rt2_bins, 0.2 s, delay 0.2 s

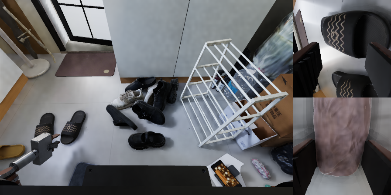R 8 -619 23, 0 -7 -100, -11 -99 7, 42. L 453 557 127, 75 -14 -65, -63 12 -76, 42. Base. Camera 153 -1 971, 59 1 -81, 0 -100 0

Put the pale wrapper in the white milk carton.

0 140 135 152 132 137 136 255 128 128 128 128 128 128 113 128 128 128
